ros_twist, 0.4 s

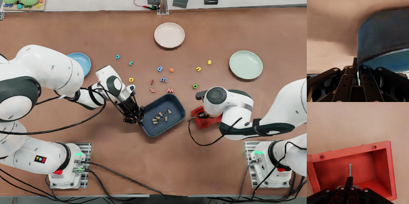R 201 -236 61, 4 -21 -98, 17 -96 21, 1. L 163 140 59, -60 -45 -66, 50 -86 14, 5. Camera -50 57 1034, 33 1 -94, -1 -100 -2

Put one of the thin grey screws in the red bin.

right_twist: {linear: {x: 0.000, y: -0.001, z: -0.034}, angular: {x: -0.01, y: 0.00, z: -0.01}}
right_gripper: {position: 0.000}
left_twist: {linear: {x: 0.000, y: 0.000, z: 0.000}, angular: {x: 0.00, y: 0.00, z: 0.00}}
left_gripper: {position: 0.000}
